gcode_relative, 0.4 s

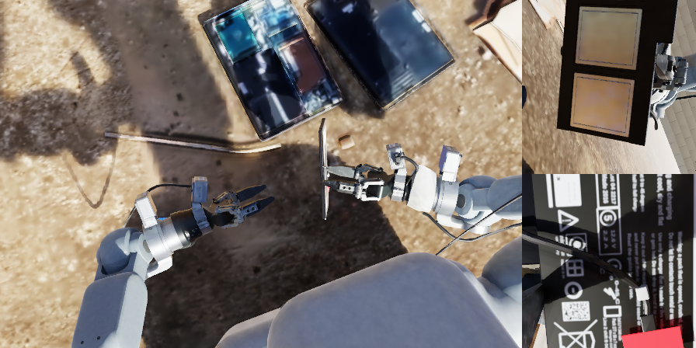R 273 -125 211, 50 86 -9, 37 -31 -88, 85. L 278 -11 229, 5 -100 1, -37 -1 93, 101. Camera 130 62 1452, 15 -6 -99, -35 -94 0

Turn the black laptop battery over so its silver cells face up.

T1 G91 G1 X2.5 Y7.0 Z12.5 A7.3 B1.0 C-4.1 S66.0
T2 G91 G1 X-9.2 Y-14.3 Z-1.0 A-4.4 B1.7 C-2.9 S101.4
